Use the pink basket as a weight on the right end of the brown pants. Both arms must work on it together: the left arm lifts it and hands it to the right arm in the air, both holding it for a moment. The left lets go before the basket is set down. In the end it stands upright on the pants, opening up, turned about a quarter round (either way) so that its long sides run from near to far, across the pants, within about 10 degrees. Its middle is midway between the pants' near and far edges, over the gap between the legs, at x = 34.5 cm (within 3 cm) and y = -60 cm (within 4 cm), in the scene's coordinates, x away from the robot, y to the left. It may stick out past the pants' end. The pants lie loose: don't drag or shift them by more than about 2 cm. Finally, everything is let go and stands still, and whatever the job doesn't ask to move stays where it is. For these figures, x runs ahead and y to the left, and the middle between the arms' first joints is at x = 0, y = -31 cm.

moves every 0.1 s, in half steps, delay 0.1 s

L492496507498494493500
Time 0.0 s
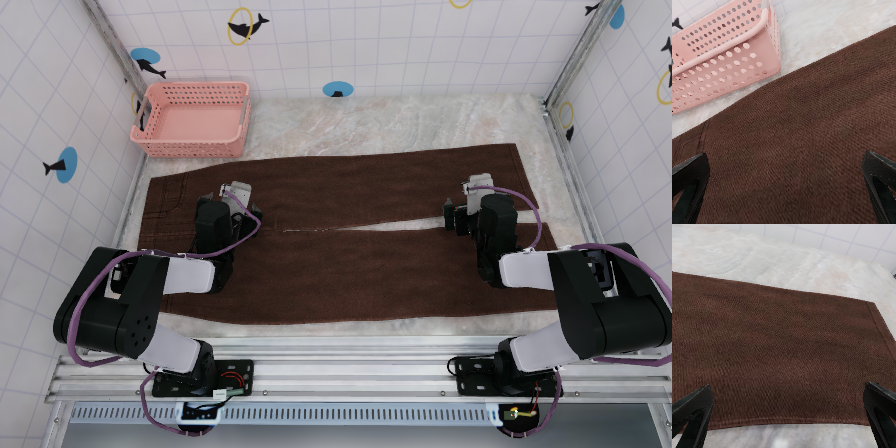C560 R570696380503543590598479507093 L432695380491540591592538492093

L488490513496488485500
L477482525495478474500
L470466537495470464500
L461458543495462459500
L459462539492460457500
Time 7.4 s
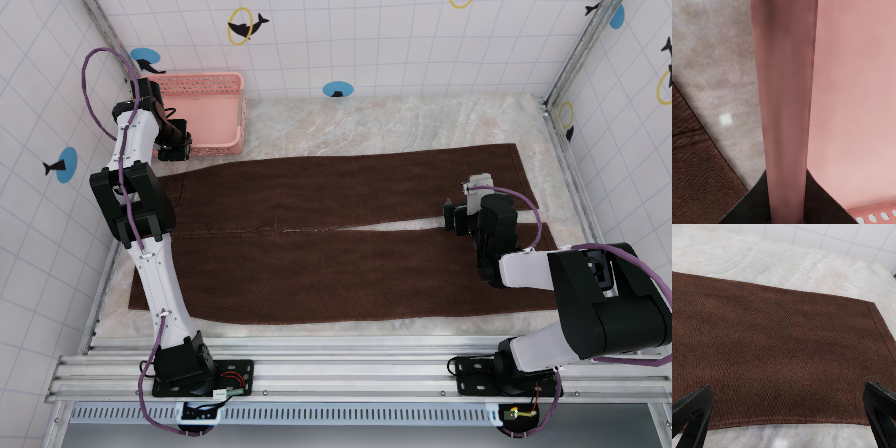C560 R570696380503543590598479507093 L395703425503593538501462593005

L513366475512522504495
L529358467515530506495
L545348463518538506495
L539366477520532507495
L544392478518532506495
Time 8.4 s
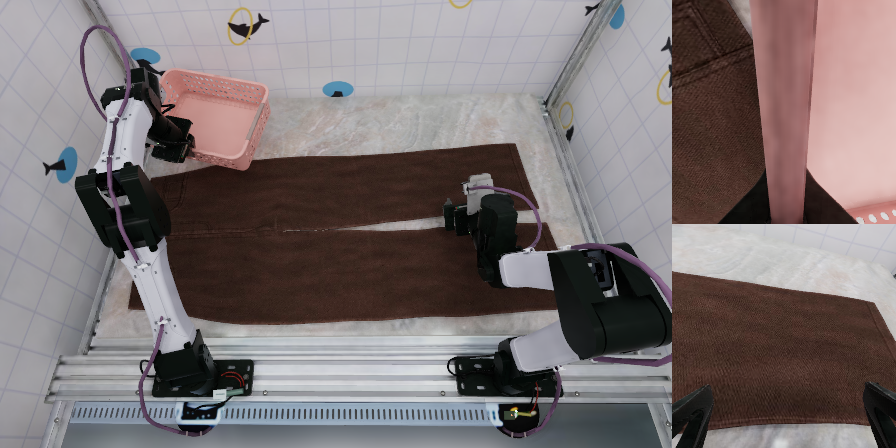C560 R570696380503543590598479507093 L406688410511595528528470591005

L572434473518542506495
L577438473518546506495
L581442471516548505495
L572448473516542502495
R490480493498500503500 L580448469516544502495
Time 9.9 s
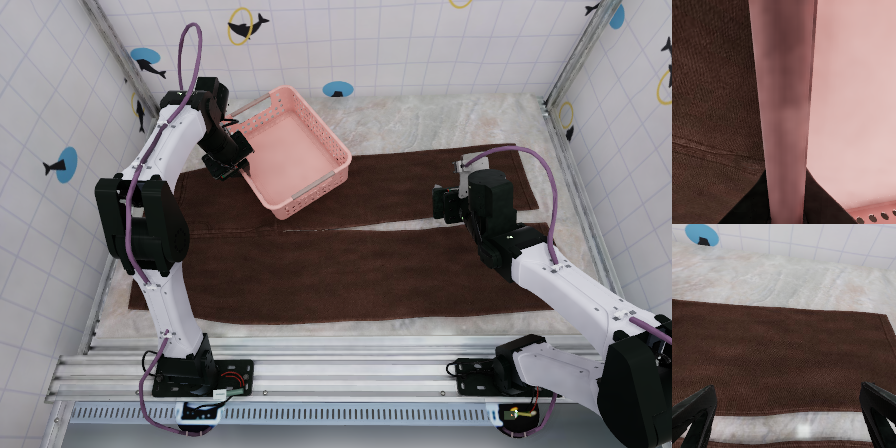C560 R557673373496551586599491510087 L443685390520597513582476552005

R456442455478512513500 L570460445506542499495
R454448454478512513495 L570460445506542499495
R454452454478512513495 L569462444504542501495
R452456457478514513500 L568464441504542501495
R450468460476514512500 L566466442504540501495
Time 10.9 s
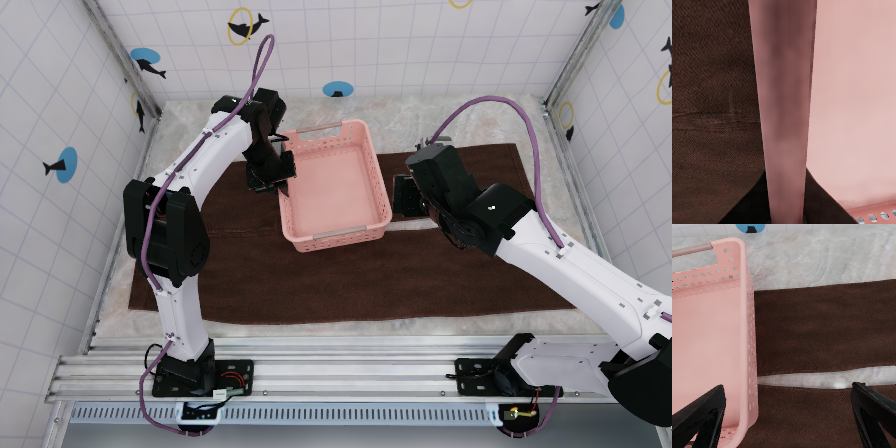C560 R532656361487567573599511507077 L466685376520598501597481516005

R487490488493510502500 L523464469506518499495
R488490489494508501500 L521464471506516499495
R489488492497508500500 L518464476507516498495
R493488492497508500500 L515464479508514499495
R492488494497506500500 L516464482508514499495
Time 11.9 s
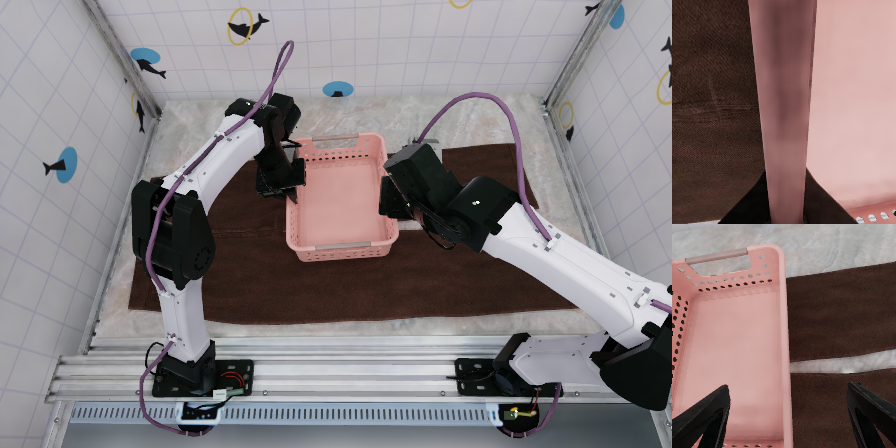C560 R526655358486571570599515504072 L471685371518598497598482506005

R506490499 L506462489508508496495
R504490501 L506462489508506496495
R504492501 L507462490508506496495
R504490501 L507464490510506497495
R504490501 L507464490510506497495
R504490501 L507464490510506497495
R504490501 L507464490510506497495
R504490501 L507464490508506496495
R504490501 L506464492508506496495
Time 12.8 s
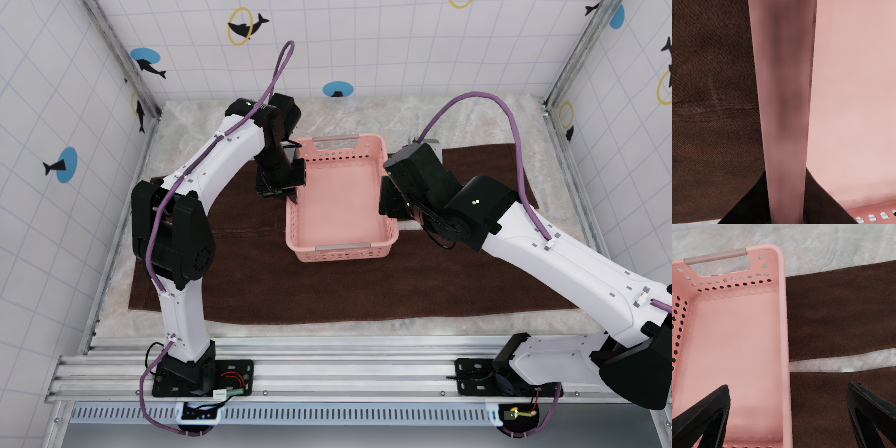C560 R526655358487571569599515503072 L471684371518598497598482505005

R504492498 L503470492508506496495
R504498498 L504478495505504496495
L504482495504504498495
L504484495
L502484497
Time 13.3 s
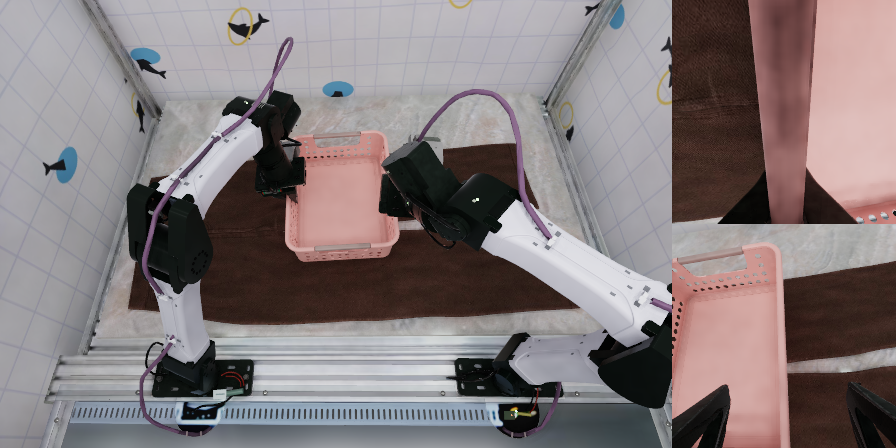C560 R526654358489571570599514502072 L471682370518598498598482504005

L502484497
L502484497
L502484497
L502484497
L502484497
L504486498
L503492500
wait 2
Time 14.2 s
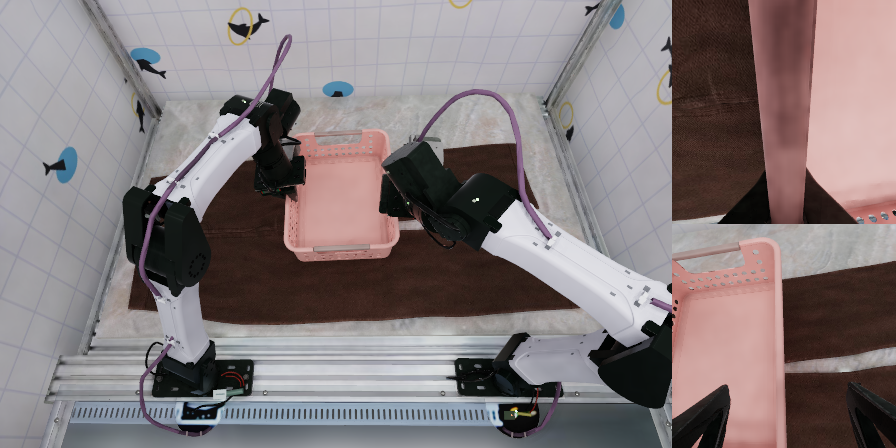C560 R526654358489571570599514502072 L472680370519598500598481502005

hold
R497512508493498500500
R494522515486496499500
R488538526473494500491
R486550532463490500491
R485564537458488499489
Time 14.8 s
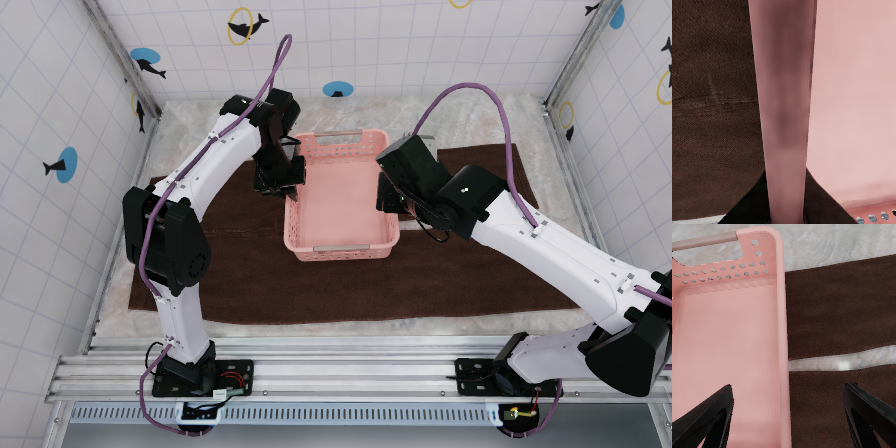C560 R525658362490577563599513500064 L472680370519598500598481502005

R481572533458486499493
R484556515467486501500
R486550512479486502493
R490542510488488503493
R491540516492490504500
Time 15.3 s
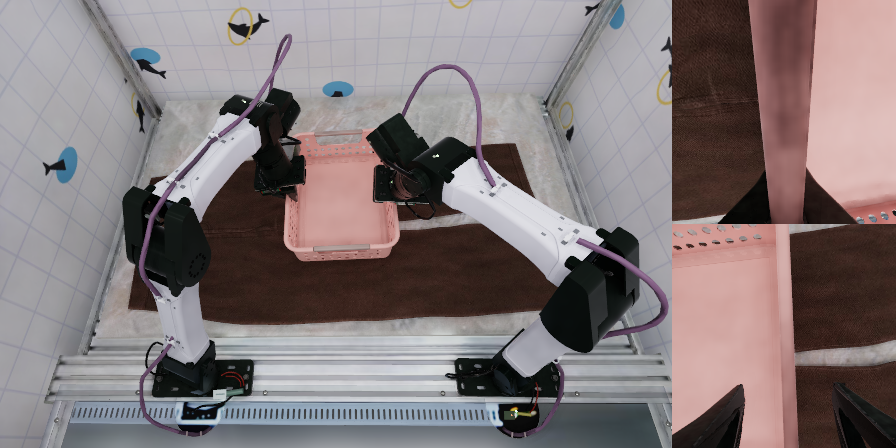C560 R523668368490587549599511501053 L472680370519598500598481502005

R493538517494492505500
R491538518496494505495
R493538517496494505495
R493538517498494503500
R494540515498494503500
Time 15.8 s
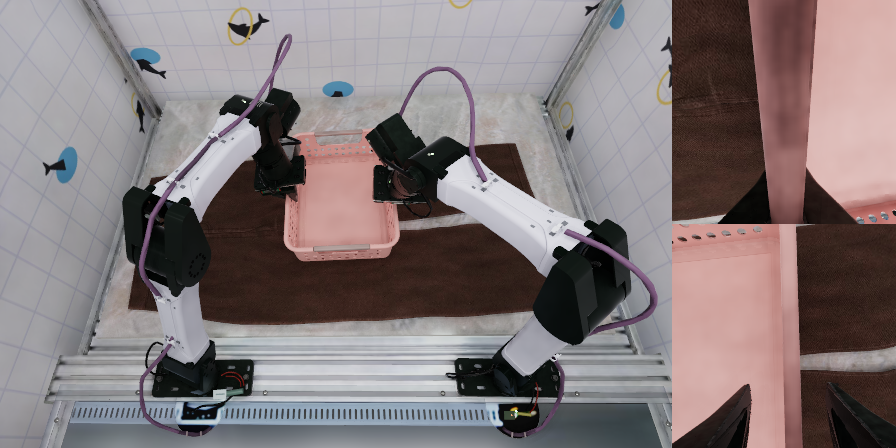C560 R522672370489588547599511502046 L472680370519598500598481502005

R495536514498494503500
R494532511498494503500
R496530512498496503500
R496532512498496503500
R497532510498496503500
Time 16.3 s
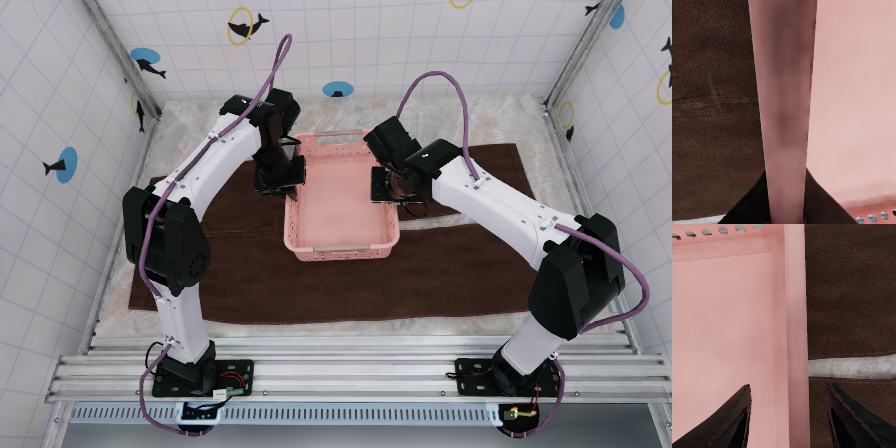C560 R521675372489588547599511502046 L472680370519598500598481502005

R500528507498496503460
R501524506498496503460
R501520506498496503475
R495518504496494505494
R495518504496494505494
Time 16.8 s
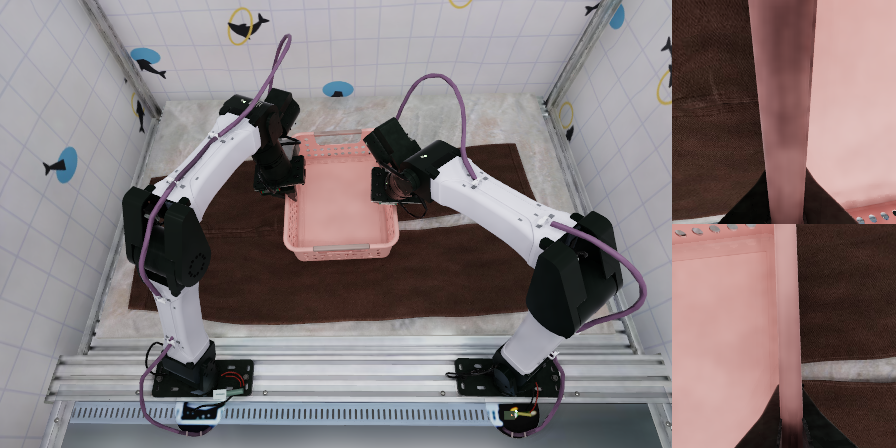C560 R521677372490588547599511501007 L471680370519598500598481502005

R495518504496494505494
R496518505496494505494
R496518505498494503494
R498518503498494503494
R496518502
R496516502
R499516502
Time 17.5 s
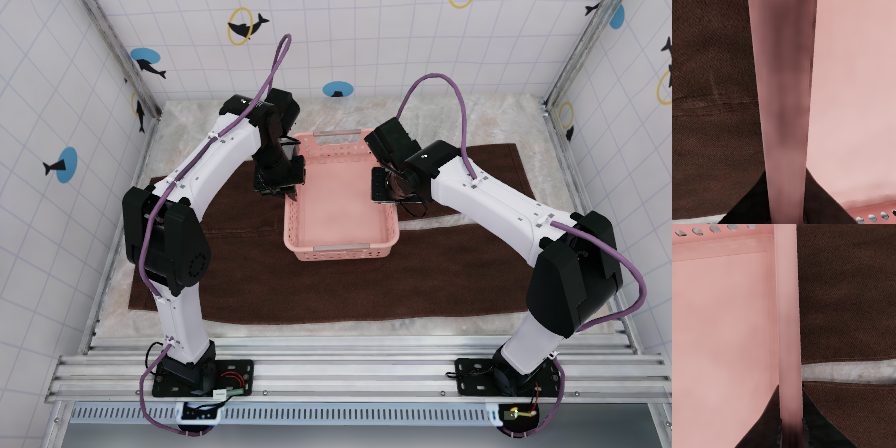C560 R521677373489588547599511502007 L471680370519598500598481503005

R499516502
R497516500
R497516500
R499516502
R499516502
R497516500
R497516500
R497516500 L501502498498502499534
R497516500 L501502498498500499534
R496514502 L500502500500500500523
R495502506 L492506501501496506500
R493490510504500508495 L486508502500496507500
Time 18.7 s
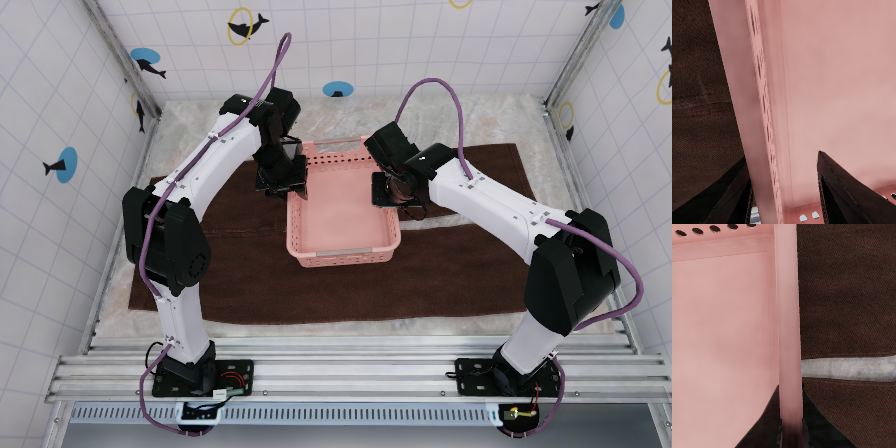C560 R522681372490589544600509504007 L473679370523597499597477500038

R493488510505500506495 L483508503501494508500
R494488508505500506495 L478486503506492509500
R494488508505502506495 L473464503511490508500
R494488508505502506495 L468436503518490509509
R494488508505502506495 L462410504526488509509
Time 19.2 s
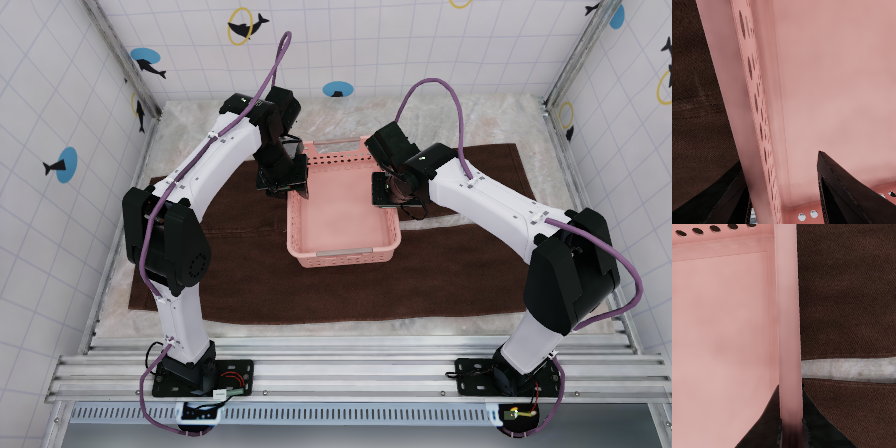C560 R522681372490589544599510504007 L474678370524597500597476499040

R494488508505502506495 L457406501524486511505
R517490507505502506495 L438410486528484513509
R542492504504500505494 L423420476529482514509
R546490502 L423444473524482515505
R559472501505500506495 L416464475523482517509
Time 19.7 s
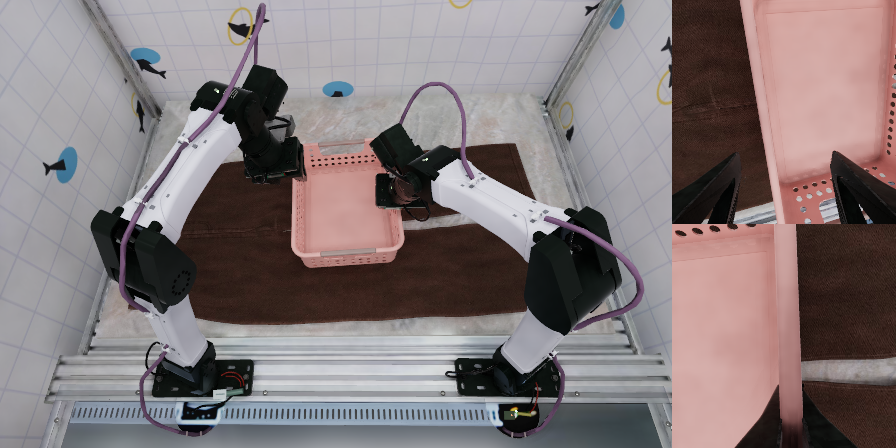C560 R526684372491590542600509502007 L472661369527595517596473496055

R563458502511496508495 L414486481521480518509
R573460499510496510495 L412498485523480519505
R580466499510496507495 L420492493525482516506
R577470500508494506495 L429484502528482516506
R573474499508492506495 L434486506527484515500
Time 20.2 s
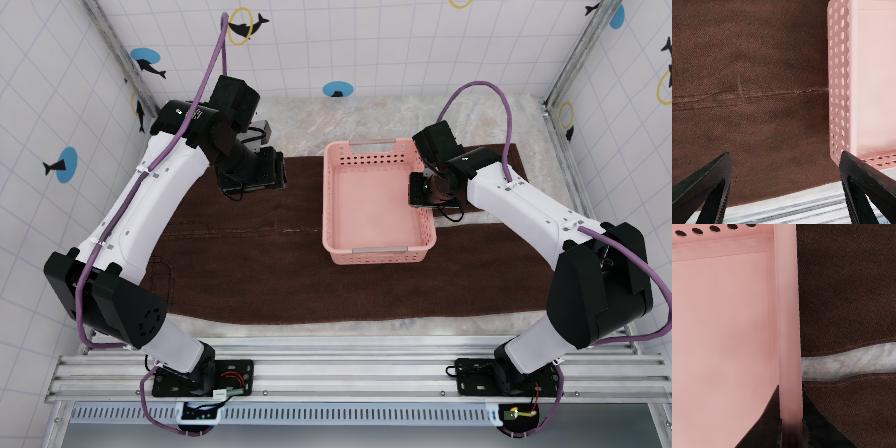C560 R542684372491590542599510499007 L462656362524593527597476497067

R574476497508490506495 L442494507522484514500
R574474497508490506495 L446498510518484513500
R571474498508490506495 L452498512515484513500
R570474497508490506495 L456500512513484512500
R571476495508490506495 L459502512510484513500
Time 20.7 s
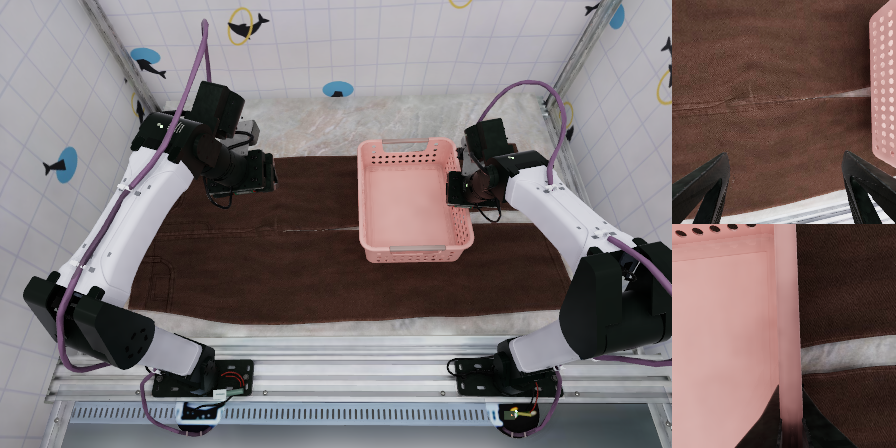C560 R561684372491590542599511497007 L459654361523591534597477496068

R569478494508488506495 L460502510509484512500
R569478494508488506495 L460502510509484512500
R568480493506488505495 L462502511509484512500
R566480492506488505495 L462502511509484512500
R566484492505488504495 L462502511509484512500
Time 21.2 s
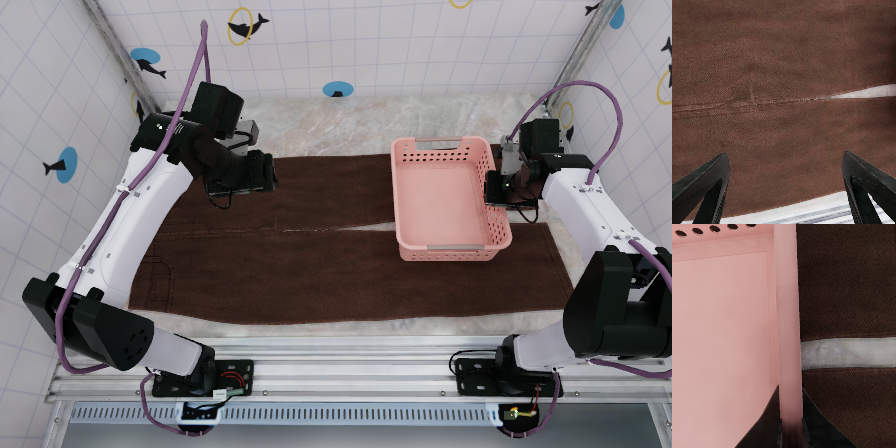C560 R580684373491590543599512496007 L458654362523591535597477496068

R566486492504486505495 L463502510509484512500
R563488492502486507495 L460502510509484512500
R558506496501486506495 L466500509507486510500
R554520498500488507495 L471500509506486509500
R533518499500488507495 L472502507506488509500
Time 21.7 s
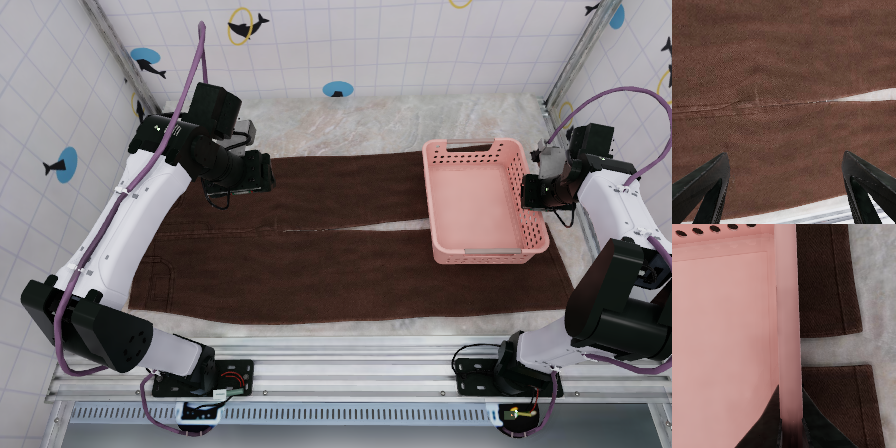C560 R597686371491590543599511497007 L457655362521591536598479497068

R511532506502488507495 L472502507506488509500
R493546510506488505495 L474502508506488509500
R484556508507490508495 L475502507506488509500
R484558505504492508495 L475502507506488509500
R487536510505494506495 L475502507507488508500
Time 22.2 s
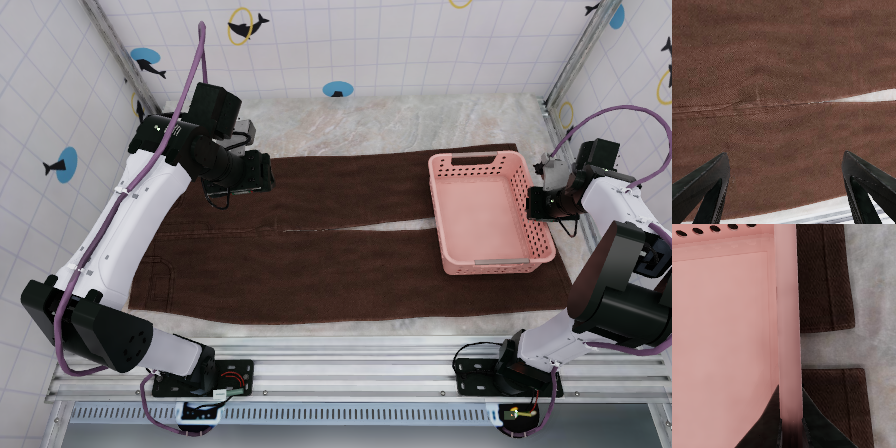C560 R601696370489590542599513500007 L457655362521591536598479497068

R495528506 L475502507505488506500
R500522500 L475502507505488506500
R502518497 L475500507504488508500
R504516495495500496533 L475500507504488508500
R505516494495500496533 L475500507504488508500
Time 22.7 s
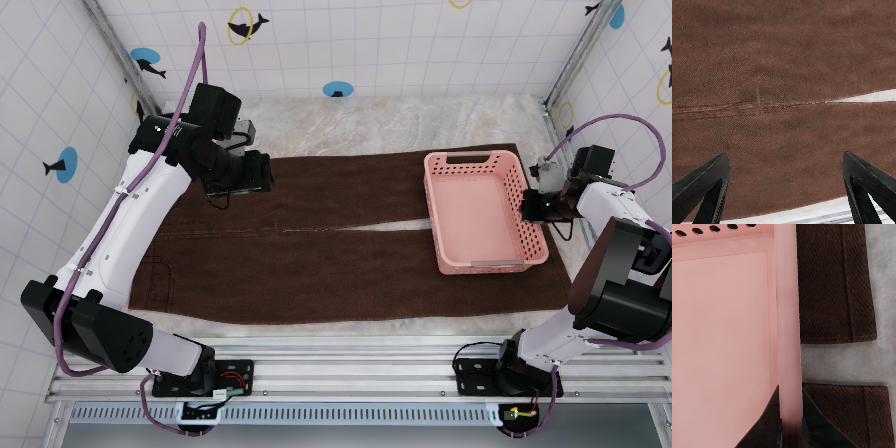C560 R599698372485587546599516502011 L457655362521591536598479497068

R503516492495500496523 L475500507505488506500
R500514490494500498500 L475500507505488506500
R498514489493498500500 L476500505505490506500
R497514488493498500500 L480500503505490506500
R501492476494500501500 L482500504504490505500
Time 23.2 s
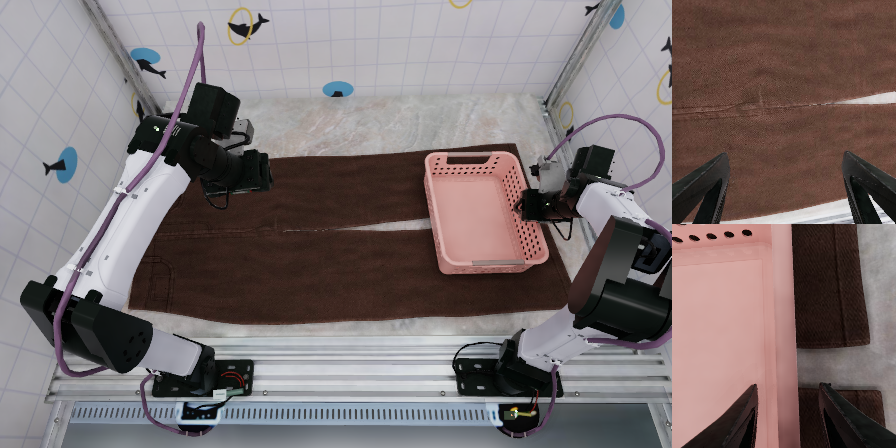C560 R600698373486587547599514502038 L456655362520591537598480498068

R503468465497500500500 L482502504504492505500
R506442452500500500510 L482502504504492505500
R504418441504498501510 L482502504504492505500
R498412439503498502505 L482502504504492505500
R488412442506496505511 L483502503504492505500
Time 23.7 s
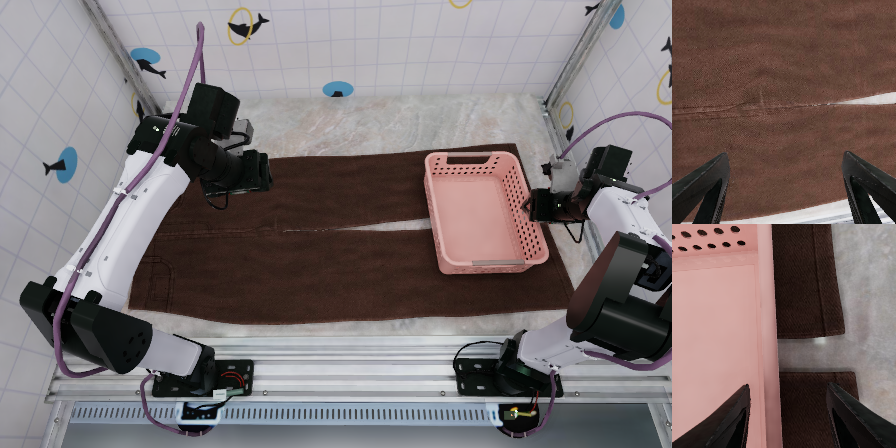C560 R604691369490586551599512500048 L456655362519591537598480498068

R479414447510496507511 L483502503504492505500
R477414453512496507506 L485500504504492505500
R479430465510496507500 L488500503502492504500
R477440471510496507510 L489500504503492502500
R477448473507496508510 L490500503503494502500
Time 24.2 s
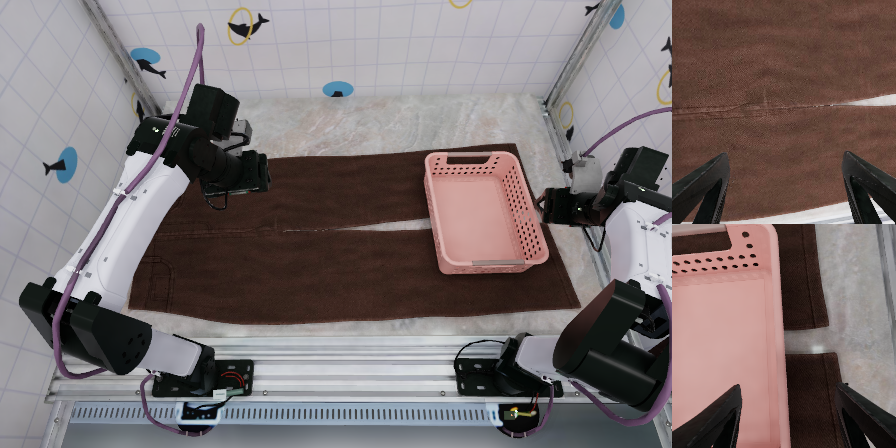C560 R604677362491581558599511500060 L455655362518591538598481499068

R477448473508496506506 L490500503503494502500
R479448475509496504500 L490500503502494504500
R480450480509496504500 L490500503502494504500
R481456481508496506500 L490500503503494502500
R482464484504496505500 L490500503502494501500
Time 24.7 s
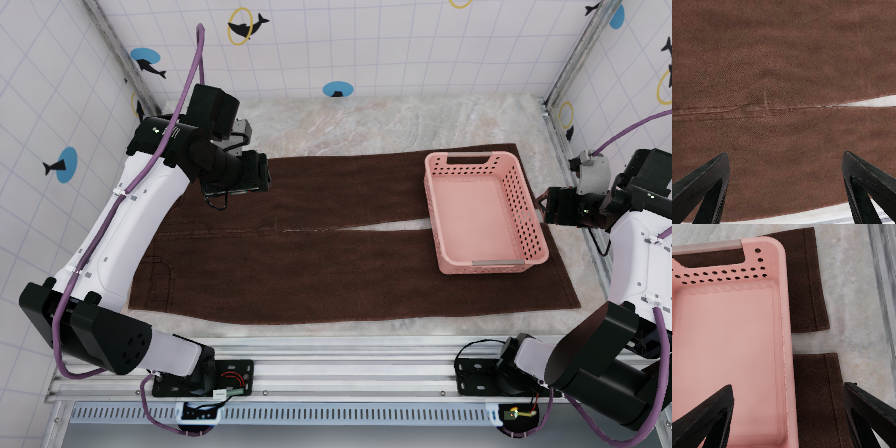C560 R603671360490577563599512500068 L455655363518591538598481499068

R482466484505496504500 L490500503502494501500
R482464484505496504500 L492500501502494501500
R483460483508498503500 L492500501502494501500
R483462483506498505500 L492500501502494501500
R485468484504498505500 L492500501502494501500
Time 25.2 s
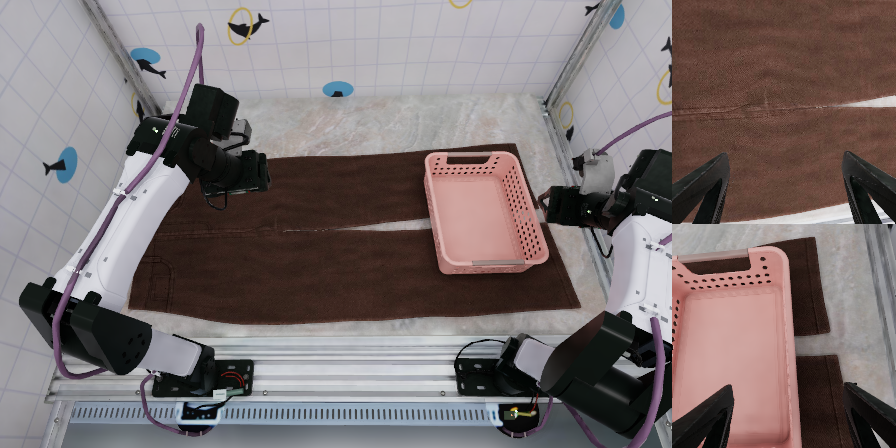C560 R602668359490575565599512501068 L455655363517591538598481499068

R485476487501496506500 L492500501502494501500
R484480488 L492500501
R486478489 L493500502
R486480489 L496500502
R486480489
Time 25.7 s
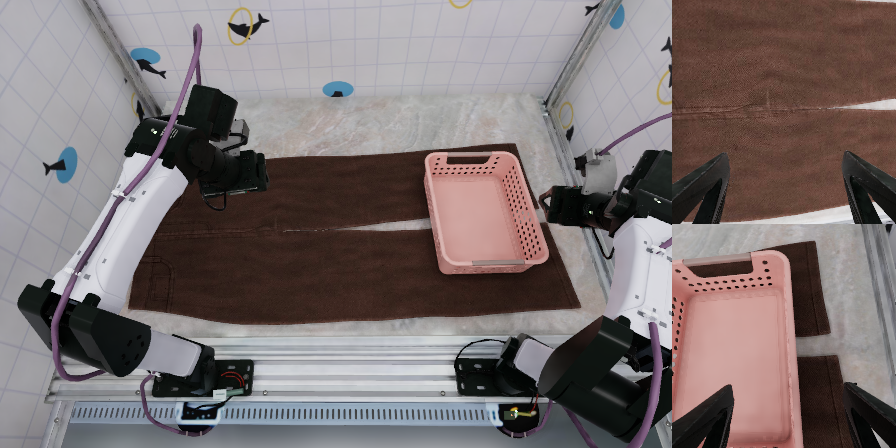C560 R602667358490574566599513501068 L454655363516590539598482501068

R486480489
R486482489
R486480489
R487480490
R487482490
R487480490
R487482490
R487482490
R487482490
R487482490
R487482490
R487484490
R492490491
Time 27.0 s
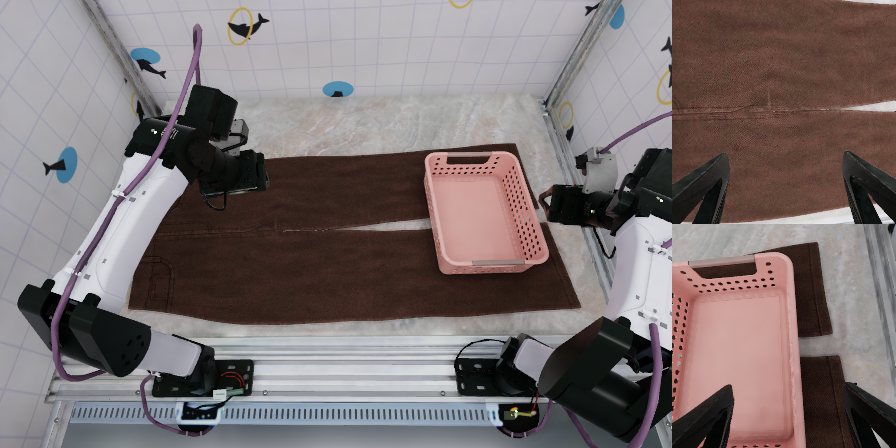C560 R601666358489574566599514501068 L454655363516590540598482502068

R493494492
R496496495
R498496496
R498494496
R498494499
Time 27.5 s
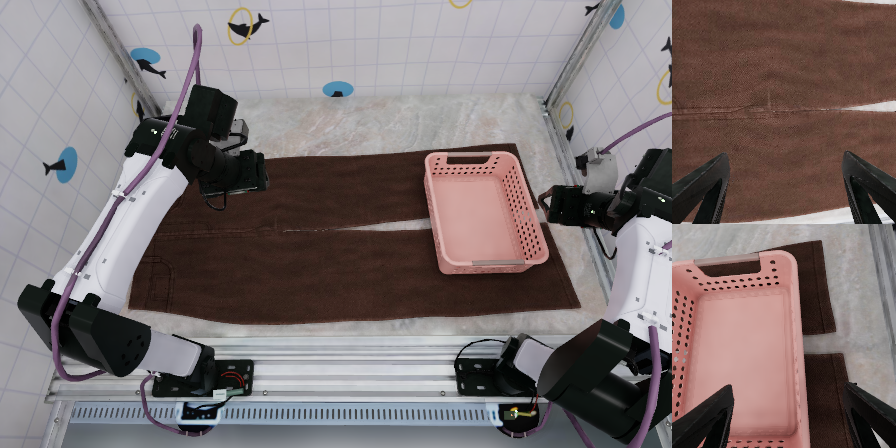C560 R601666357487575565599515502068 L454655363516590540598482502068

done
